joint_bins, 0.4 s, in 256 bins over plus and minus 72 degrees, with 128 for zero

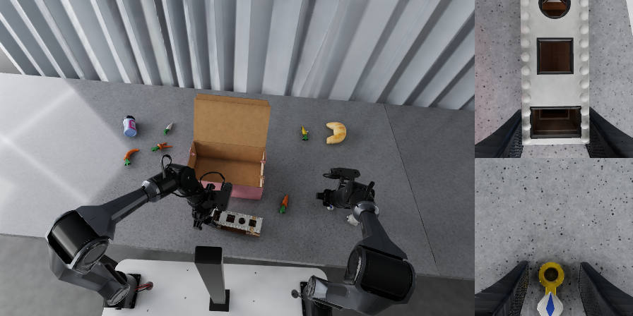R joints -15 84 -45 3 37 -14, 295 -369 16, 36 -3 -93, -9 -100 0, 41. L joints -38 96 -64 -28 59 75, 204 27 49, -8 -39 -92, -98 19 1, 46. Camera -100 -31 834, 56 -1 -83, 3 -100 3

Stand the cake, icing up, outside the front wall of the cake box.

128 128 128 128 127 128 0 128 128 128 129 128 128 163
